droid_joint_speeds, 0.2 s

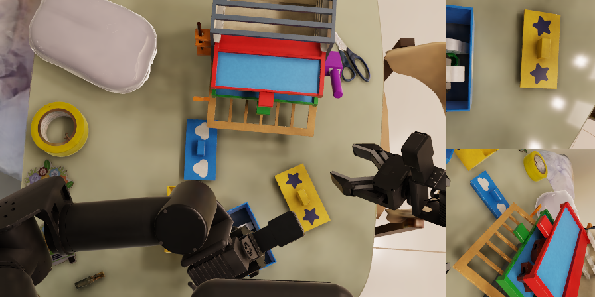R joints -2 -74 35 -121 -61 16 16, 366 -173 202, 40 74 -54, 78 -58 -23, 68. L joints -40 32 -77 -125 107 66 69, 207 -11 144, 18 -29 -94, -87 -50 -1, 16. Camera 163 45 1168, 22 1 -97, 5 -100 0

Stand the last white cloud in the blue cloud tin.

[0.04, -0.11, 0.01, -0.03, 0.31, -0.14, -0.03, 0.36, 0.09, -0.03, -0.08, 0.17, -0.43, 0.04, -0.39, 1.00]
